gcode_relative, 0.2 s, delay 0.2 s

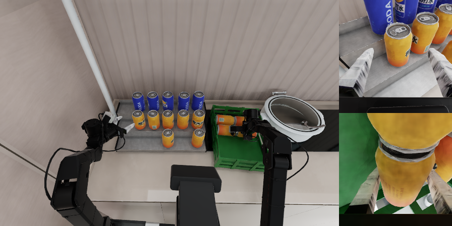R 525 -385 47, 45 -19 -87, 88 -3 46, 66. L 428 299 234, 84 -49 -23, -50 -87 0, 82. Camera -46 46 843, 66 4 -75, 6 -100 -1

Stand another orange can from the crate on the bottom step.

T1 G91 G1 X-5.2 Y1.2 Z32.2 A-0.2 B-0.5 C0.0 S25.4
